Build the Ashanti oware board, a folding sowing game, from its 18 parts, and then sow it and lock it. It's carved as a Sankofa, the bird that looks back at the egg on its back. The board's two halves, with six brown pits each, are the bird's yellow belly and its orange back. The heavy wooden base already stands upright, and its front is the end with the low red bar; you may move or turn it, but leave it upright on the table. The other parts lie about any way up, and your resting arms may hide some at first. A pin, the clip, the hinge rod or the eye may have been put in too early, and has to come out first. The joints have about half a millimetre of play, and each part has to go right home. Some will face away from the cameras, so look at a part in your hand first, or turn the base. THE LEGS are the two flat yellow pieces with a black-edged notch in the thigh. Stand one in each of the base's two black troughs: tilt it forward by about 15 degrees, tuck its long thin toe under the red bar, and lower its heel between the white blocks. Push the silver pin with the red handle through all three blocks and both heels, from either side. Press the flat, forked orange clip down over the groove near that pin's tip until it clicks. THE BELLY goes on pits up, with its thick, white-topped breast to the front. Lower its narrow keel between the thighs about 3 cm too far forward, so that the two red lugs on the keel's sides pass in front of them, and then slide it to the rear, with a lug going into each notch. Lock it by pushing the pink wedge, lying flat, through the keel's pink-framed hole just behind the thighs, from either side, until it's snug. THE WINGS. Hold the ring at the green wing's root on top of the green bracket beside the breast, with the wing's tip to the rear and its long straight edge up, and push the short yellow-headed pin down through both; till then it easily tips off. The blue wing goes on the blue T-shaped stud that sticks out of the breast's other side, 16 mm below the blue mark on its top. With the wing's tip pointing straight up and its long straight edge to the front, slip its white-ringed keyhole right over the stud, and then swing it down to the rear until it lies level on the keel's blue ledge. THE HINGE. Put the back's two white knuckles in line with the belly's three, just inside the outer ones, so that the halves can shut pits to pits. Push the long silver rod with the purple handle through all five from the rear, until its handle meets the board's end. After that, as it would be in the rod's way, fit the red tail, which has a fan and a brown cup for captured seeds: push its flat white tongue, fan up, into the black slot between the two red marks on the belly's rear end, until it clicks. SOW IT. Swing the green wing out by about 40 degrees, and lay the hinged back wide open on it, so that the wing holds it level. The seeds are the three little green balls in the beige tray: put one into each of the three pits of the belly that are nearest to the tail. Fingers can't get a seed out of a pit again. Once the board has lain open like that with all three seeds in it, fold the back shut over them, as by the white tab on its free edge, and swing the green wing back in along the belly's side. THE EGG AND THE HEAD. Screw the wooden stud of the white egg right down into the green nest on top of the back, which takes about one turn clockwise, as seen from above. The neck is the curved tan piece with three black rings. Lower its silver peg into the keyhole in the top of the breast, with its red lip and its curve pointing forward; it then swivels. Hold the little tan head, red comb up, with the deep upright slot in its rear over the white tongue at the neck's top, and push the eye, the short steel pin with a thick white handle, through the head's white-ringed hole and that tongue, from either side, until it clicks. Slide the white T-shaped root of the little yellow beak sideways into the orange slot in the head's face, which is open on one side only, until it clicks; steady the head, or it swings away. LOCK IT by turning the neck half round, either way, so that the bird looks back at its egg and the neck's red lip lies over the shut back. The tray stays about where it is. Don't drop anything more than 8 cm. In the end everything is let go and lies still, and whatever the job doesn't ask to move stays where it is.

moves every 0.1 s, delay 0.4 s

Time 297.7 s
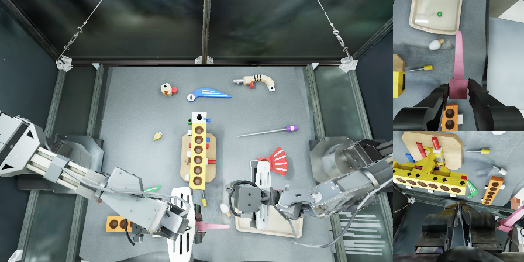C571 R519663270430568525493527404000 L503659241532594486502485401022

R493521522508499499500 L502473504500499501490
R492523520508499498500 L499466508500498502490
R493521517506499498500 L499469509
R493518515504500498500 L494470514499498501490
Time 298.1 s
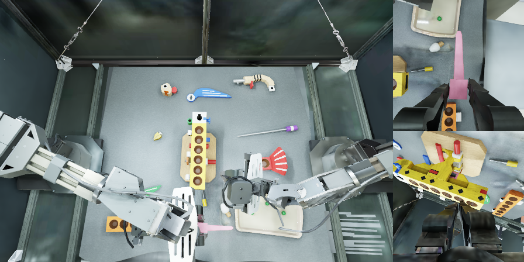C571 R517670278430564532494540409000 L504653240532594486502485401022

R492515512503500499500 L489469518499498501490
R492516511 L486465521499497501490
R492513509 L480464525499497500490
R493511508501501499500 L476467528499497500490
